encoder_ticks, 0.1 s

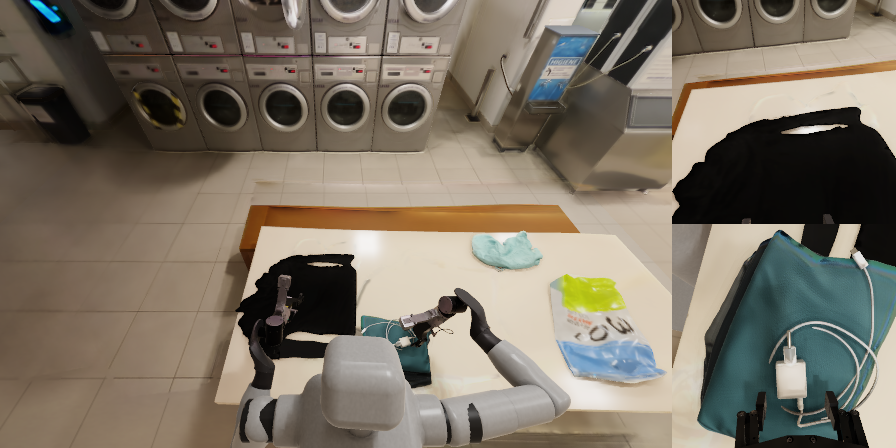R joints 35 74 -47 -106 11 10 76, 318 -252 171, -10 40 -91, 97 24 1, 57. L joints 6 19 0 -125 -26 60 9, 470 240 217, 82 -8 -56, -11 -99 -2, 71. Camera -88 53 1289, 67 0 -74, 0 -100 0
2442,2887,1508,840,2174,2160,2915,57,2122,2263,2053,628,1755,2735,2155,71

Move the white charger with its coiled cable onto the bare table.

2430,2864,1458,849,2154,2146,2863,55,2122,2263,2053,628,1755,2735,2155,71
